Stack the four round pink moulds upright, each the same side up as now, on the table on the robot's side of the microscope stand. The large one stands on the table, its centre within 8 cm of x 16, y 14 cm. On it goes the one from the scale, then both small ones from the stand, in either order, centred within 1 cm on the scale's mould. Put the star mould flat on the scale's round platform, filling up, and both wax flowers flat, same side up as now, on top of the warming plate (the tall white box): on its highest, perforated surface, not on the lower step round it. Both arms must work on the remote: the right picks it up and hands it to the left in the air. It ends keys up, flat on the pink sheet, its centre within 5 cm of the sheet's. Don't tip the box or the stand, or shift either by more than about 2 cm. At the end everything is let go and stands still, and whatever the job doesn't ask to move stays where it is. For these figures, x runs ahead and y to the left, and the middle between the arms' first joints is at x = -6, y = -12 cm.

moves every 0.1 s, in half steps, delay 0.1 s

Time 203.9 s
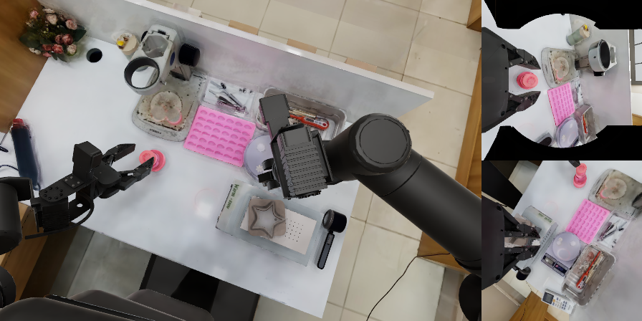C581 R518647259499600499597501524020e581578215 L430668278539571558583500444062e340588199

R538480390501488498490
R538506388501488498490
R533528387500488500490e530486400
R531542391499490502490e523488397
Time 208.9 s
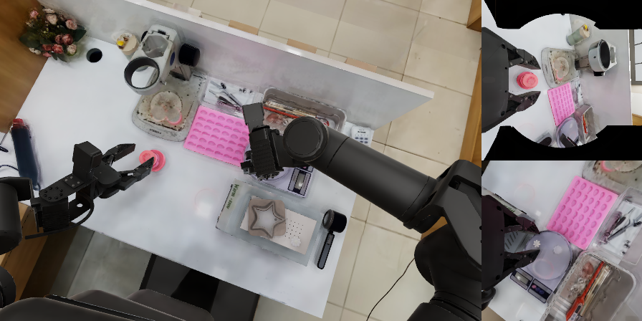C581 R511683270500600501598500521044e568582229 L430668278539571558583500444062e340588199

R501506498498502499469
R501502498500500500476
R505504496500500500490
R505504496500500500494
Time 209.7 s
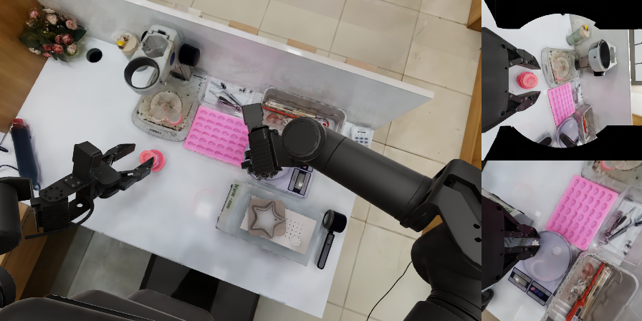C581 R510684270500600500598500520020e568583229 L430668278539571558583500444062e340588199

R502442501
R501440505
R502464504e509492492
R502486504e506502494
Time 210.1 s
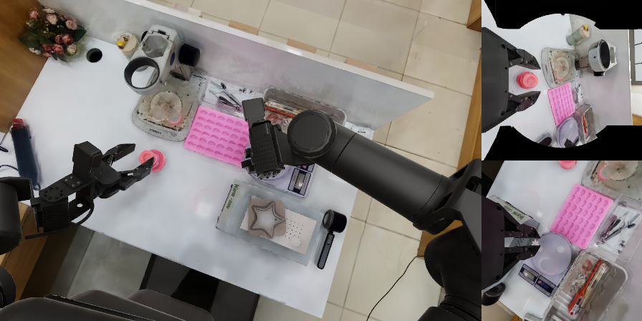C581 R511674269500600499598500520020e570578229 L430668278539571558583500444062e340588199

hold
hold
hold
R509478489
R515456479500504500500
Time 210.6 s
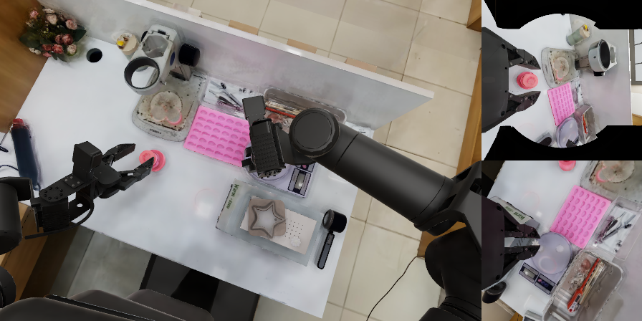C581 R511672269500600499598500520020e571578227 L430668278539571558583500444062e340588199

R523428472502506501500
R527410465502508501500
R533404459503508499500
R535404456503508499500
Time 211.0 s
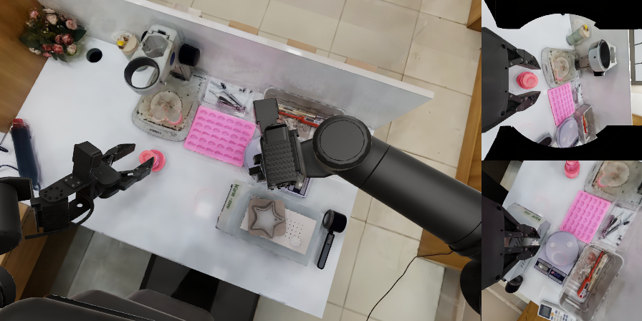C581 R516659261500600498599500515020e578572220 L430668278539571558583500444062e340588199

R543420442503508499500
R551436432504510500500
R557468418502510501500
R561490415502510501500e539484386
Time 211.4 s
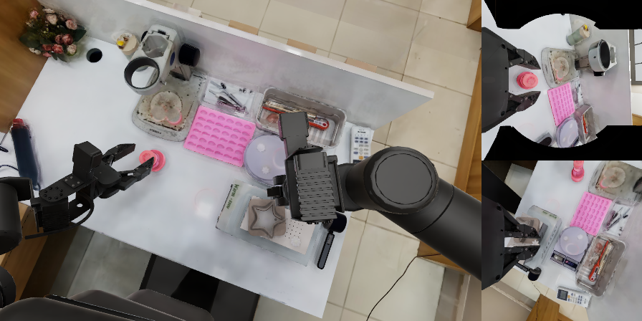C581 R524645248500600500600500509020e588565204 L430668278539571558583500444062e340588199

R558512416500508500500e528492392
R552522422501508498500
R530538448
R511548474
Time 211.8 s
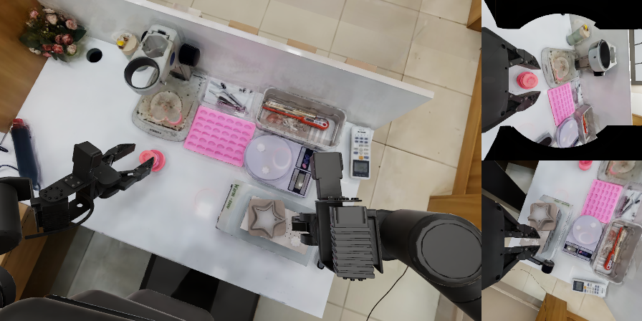C581 R535646234500600501600500504020e593565184 L430668278539571558583500444062e340588199

R501542487
R500532493
R499516497497500501514
R499506497497500501514
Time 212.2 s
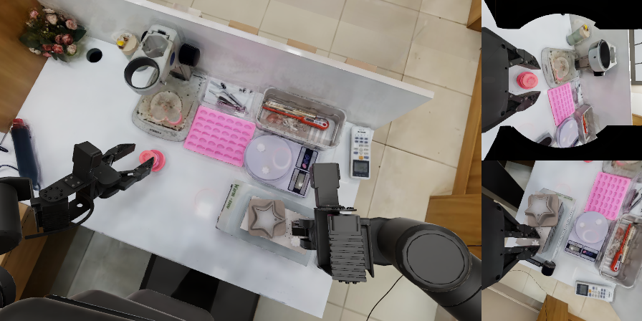C581 R536655231500600501600500503020e594567181 L430668278539571558583500444062e340588199

R498500499500500500511
hold
R499480497
R501460498
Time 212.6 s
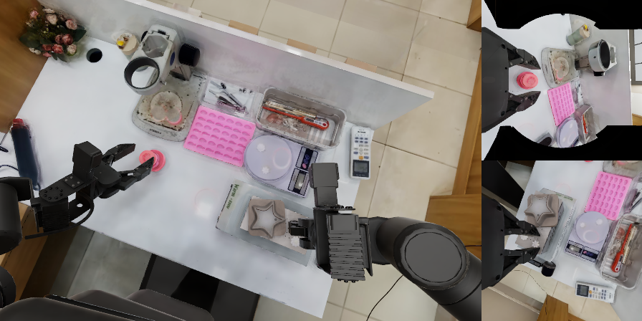C581 R536654231500600500600500503032e594567181 L430668278539571558583500444062e340588199

R501448505
R500448507
R501468505
R501488505
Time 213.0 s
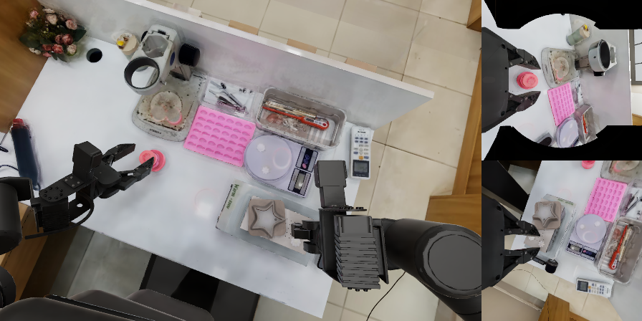C581 R536646231500600499600500503032e594565180 L430668278539571558583500444062e340588199

hold
hold
R472498505500502500540
R444500509500504500540
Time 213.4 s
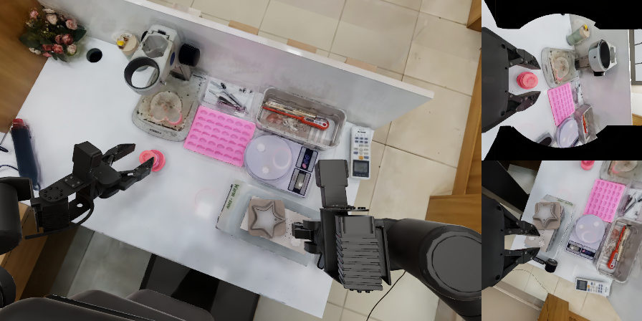C581 R535645231500600500600500502036e593565182 L430668278539571558583500444062e340588199

R413514510499502502540
R396526511499502502540
R410534508498500499537
R430536501497500501526
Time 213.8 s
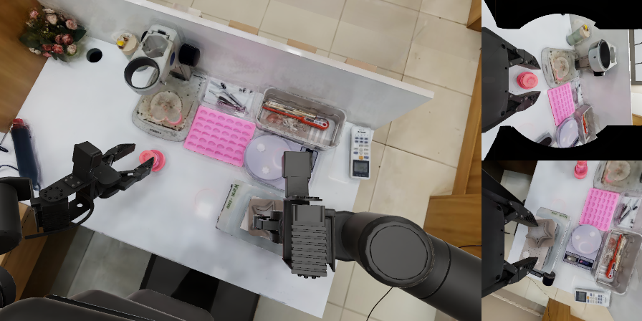C581 R519648235500600501600500498089e591565196 L430668278539571558583500444062e340588199

R465522496497500501513
R488508493e494494515
R499502497e498490503
hold
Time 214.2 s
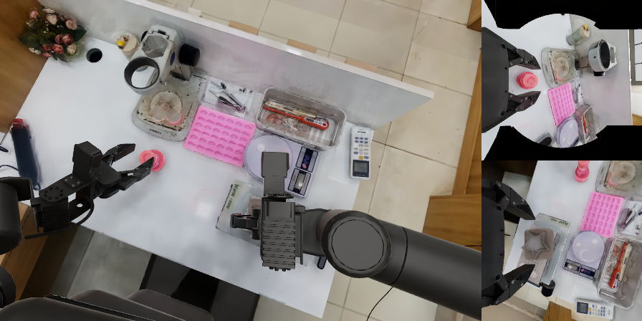C581 R513652235500600500600500498109e588567205 L430668278539571558583500444062e340588199

hold
hold
R499518497
R501536498500496500500
R503540495
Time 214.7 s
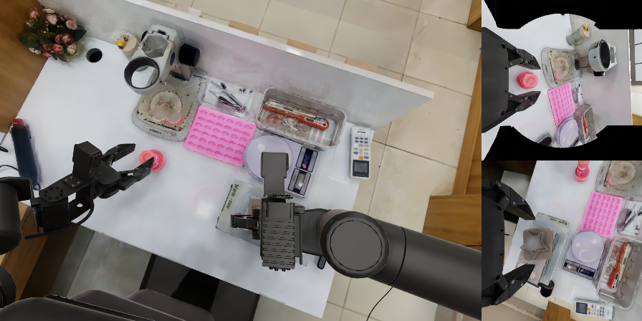C581 R513654235500600501600500499109e587567205 L430668278539571558583500444062e340588199

R501534494
R500520496500500500471
R499508497500500500471e497494505
R499502497500500500475e498490503
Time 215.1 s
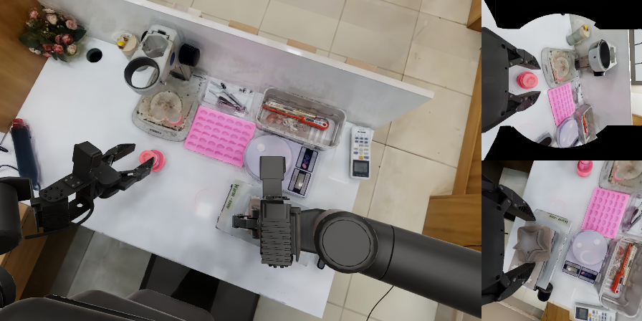C581 R513659234500600500600500500098e587569206 L430668278539571558583500444062e340588199

R502500501500500500488
R500500500500500500491
R501500503500500500491
R501500503500500500491
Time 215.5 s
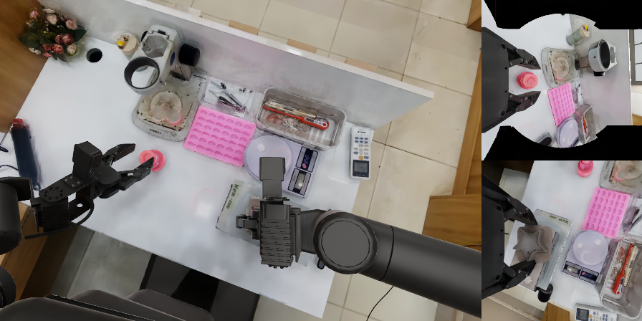C581 R513659234500600500600500500090e587568206 L430668278539571558583500444062e340588199

R502484501
R502468501
R501460505
R501460505
R501476505
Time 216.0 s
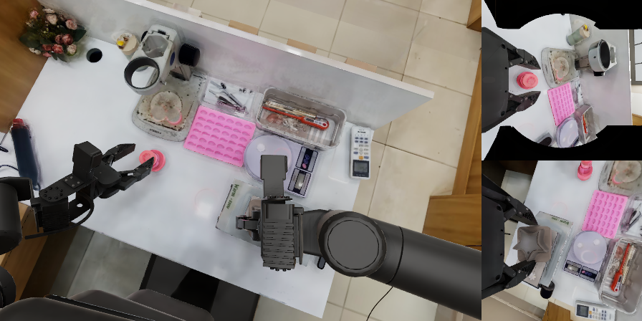C581 R513654234500600499600500500090e587566205 L430668278539571558583500444062e340588199

R501490505
hold
hold
R504494530500502500490
R507488560
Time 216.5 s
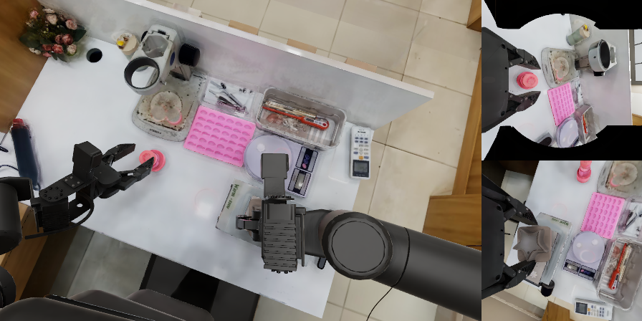C581 R513652235500600499600500500090e587564206 L430668278539571558583500444062e340588199

R510488598503506499490
R512492618503510499490
R513518621503510499490
R513544614501510498490
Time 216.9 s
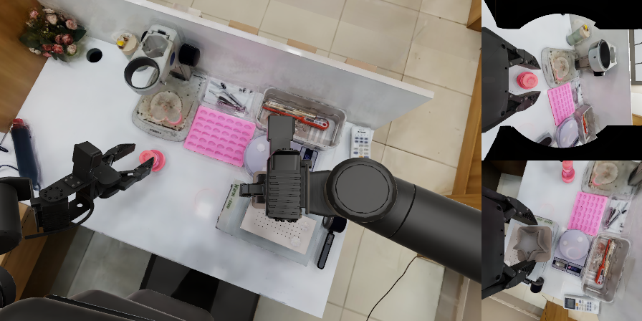C581 R515651254500600500600500495090e583563213 L430668278539571558583500444062e340588199

R510580587498510499490
R508600570498510499490
R507612552497508501490
R506612550497508501490e462574533
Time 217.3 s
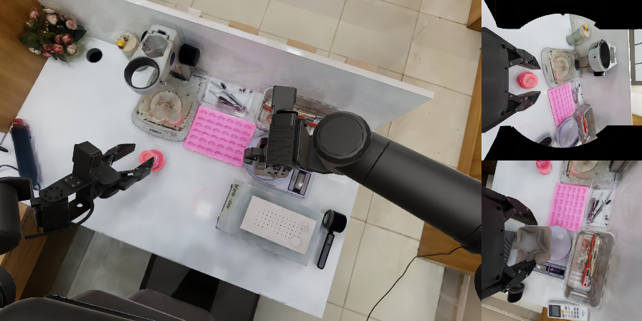C581 R517666272500600501599500489090e575569224 L430668278539571558583500444062e340588199

R505598531498506499490e469570521
R498584515
R495558504
R501540498
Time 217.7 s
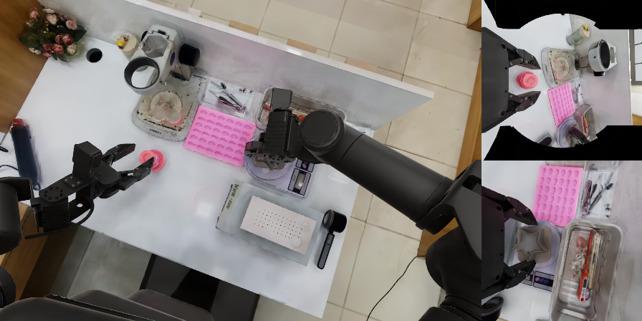C581 R518683278500600501599500486090e570579228 L430668278539571558583500444062e340588199

R499522497497500501518
R501510498498502499518
R498502499500502500515
R499502497500500500507
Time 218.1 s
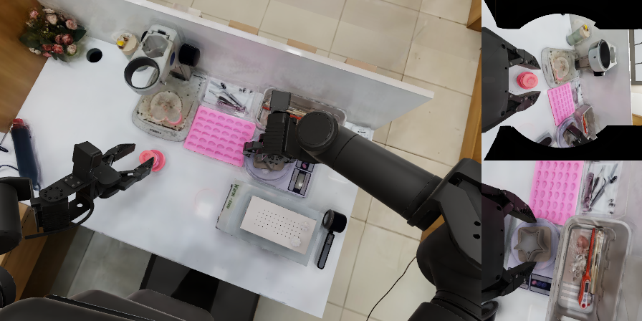C581 R518687279500600500599500485102e568581229 L430668278539571558583500444062e340588199

R500484496
R500466496
R501454503
R501454505
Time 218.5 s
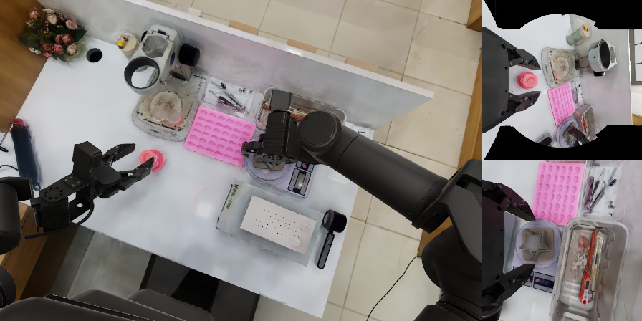C581 R518684278500600500599500485107e569580229 L430668278539571558583500444062e340588199

R501474503e508498493
R501492503e503506495
hold
hold
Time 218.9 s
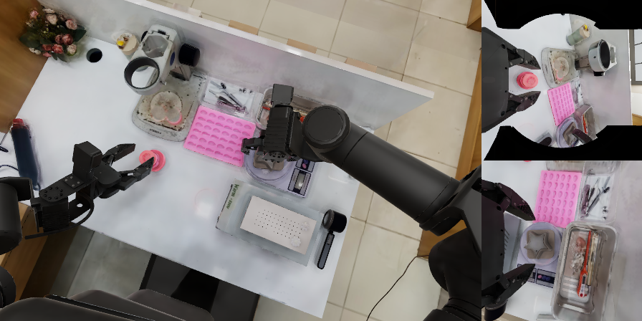C581 R517678278500600500599500485107e571578227 L430668278539571558583500444062e340588199

hold
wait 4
R526486499505500499480
R552472498513498498480
R584454498522498499483
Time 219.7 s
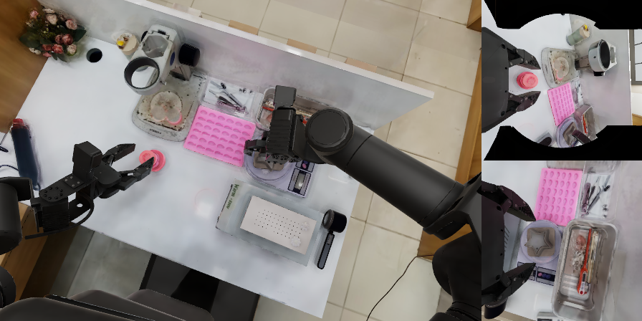C581 R519678278500600501599500486104e572578226 L430668278539571558583500444062e340588199

R599444497526498499492
R613454496527498497500
R614466495529498498500
R618492492529498498500e545506383
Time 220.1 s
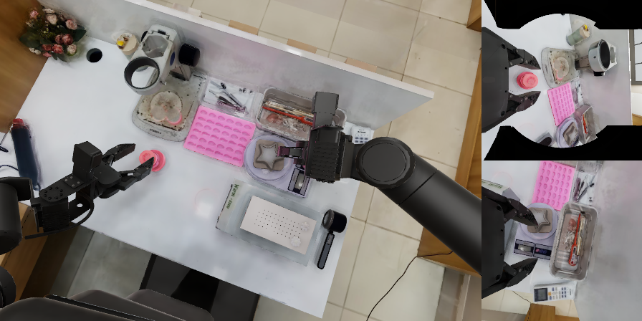C581 R539669278502598518599500488087e585573209 L430668278539571558583500444062e340588199

R618512492530498496500e534516386
R610538485524500498500
R607550483523500500500
R609554484524498498500
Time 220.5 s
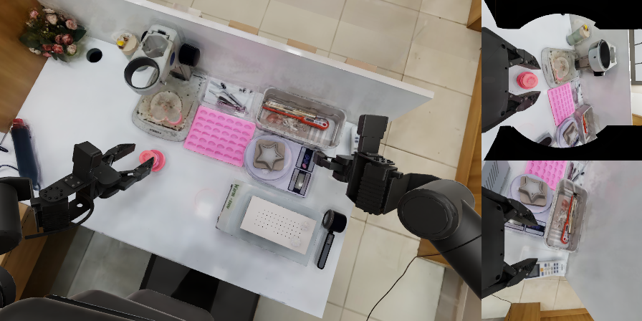C581 R566672278504591542600500491087e593574185 L430668278539571558583500444062e340588199

R610558478523500497500
R585550480517500498500
R566540483510500499500
R533522491
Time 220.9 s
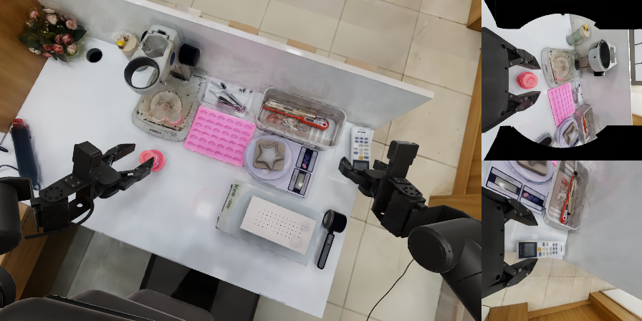C581 R585681276504583556600500493087e593576174 L430668278539571558583500444062e340588199

R510510494
R497502498
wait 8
R501520505502500501493
R506542510500500500493
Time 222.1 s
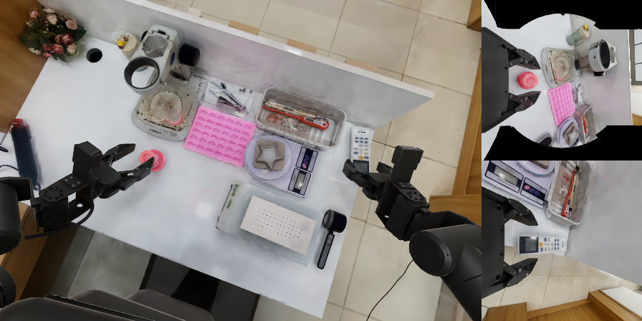C581 R588683276505582557600500492086e593576174 L430668278539571558583500444062e340588199

R506548506498500499494
R503538506
R502522501500500500468
R500510500500500500469
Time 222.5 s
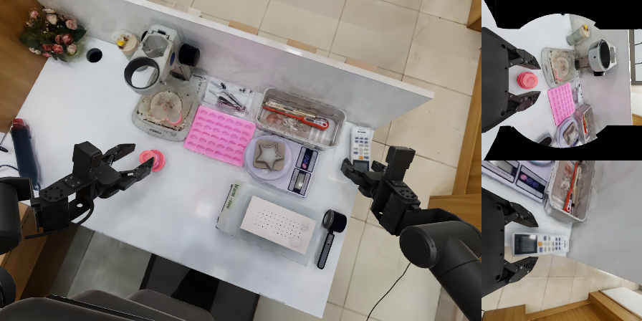C581 R589690277505582558600500492077e593579178 L430668278539571558583500444062e340588199

R502502501500500500476
R502500501498500499489
R502500501498500499489
R500500500500500500489
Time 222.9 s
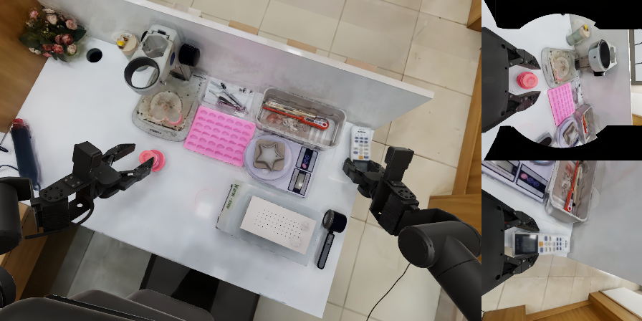C581 R589691277504582557600500493061e593580178 L430668278539571558583500444062e340588199

R495478488
R492454477
R499418486
R501392503
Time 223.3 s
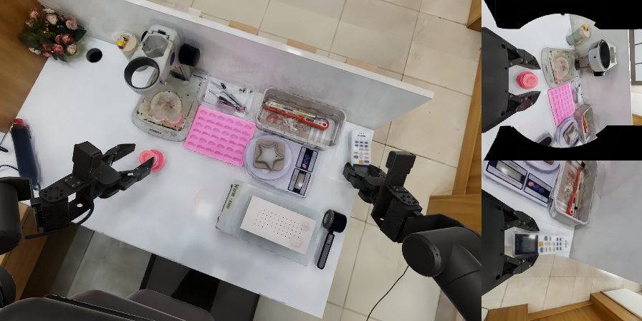C581 R587688273504583556600500493061e593578174 L430668278539571558583500444062e340588199

R504398514
R504416514
R504454509
R504478509
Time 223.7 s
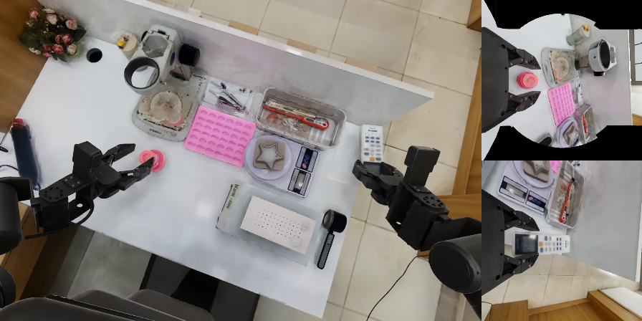C581 R587670273504582557600500493061e593572166 L430668278539571558583500444062e340588199

R501494505
R501494505
R501494505
R501494505
R501494505
R501494505
R502496504
hold
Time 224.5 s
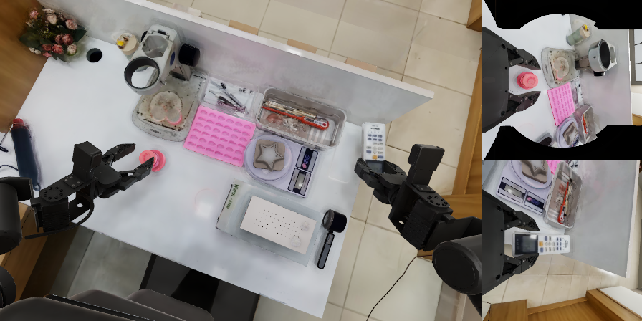C581 R587669273504582557600500492061e593571166 L430668278539571558583500444062e340588199

hold
hold
R476496502500490500490 L513498501500508500523
R452494502500480500490 L529494503500518500523
R415492506500468500490 L547488507501532503518
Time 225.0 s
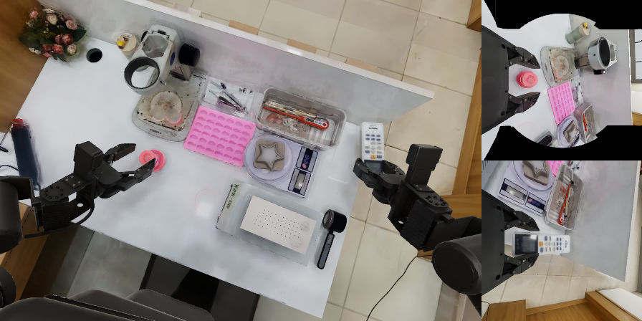C581 R586669273503582557600500495061e593571166 L431668278540571557582499443066e340588200

R395492506500460500490 L557484513502540504507
R379490506499454502490 L564478517502546504500
R380488504500454500490 L565480515502546504500
R379486506502452501490 L567480516502548504500
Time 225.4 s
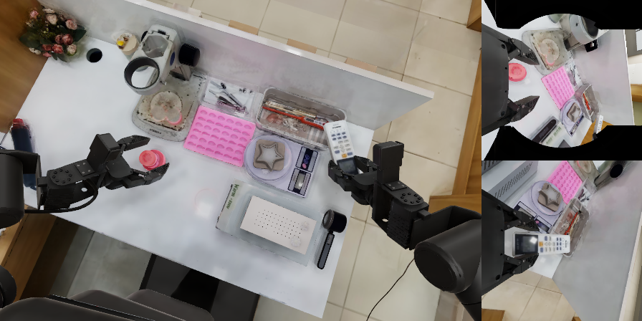C581 R564667274486582555597500525061e593572170 L445665278555572542561500420084e340583221

R377488505502452501490 L568482514501548503500
R380490504500454500490 L565482515502548504500
R377490505500452500490 L563486511501548505500
R379488506500452500490e494522559 L563486511501546505500
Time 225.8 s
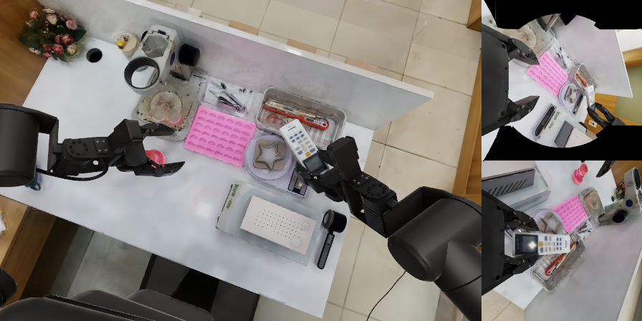C581 R540665275468582547583500556061e593573178 L459661280565573521530500405084e349567251

R380488504500454500490e489526563 L566484513501546505500
R380492500501456503490 L567482511502546504500
R383494499499456502490 L570480515501548503500
R410496499500466500490 L568482514501546503500
